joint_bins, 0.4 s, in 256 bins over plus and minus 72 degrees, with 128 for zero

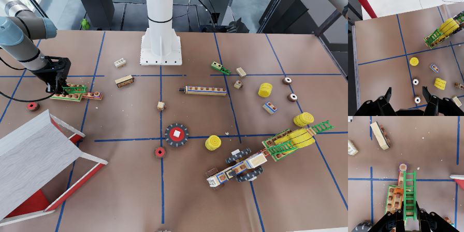R joints 43 -97 115 -72 117 -33, 369 -460 100, 0 0 -100, 100 0 0, 32. L joints -91 -82 -101 -95 -135 7, 462 818 257, 11 1 -99, -21 -98 -3, 87. Camera 803 5 700, -42 7 -90, 6 100 5

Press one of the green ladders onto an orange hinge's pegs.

129 117 126 141 129 133 64 128 128 128 128 128 128 255
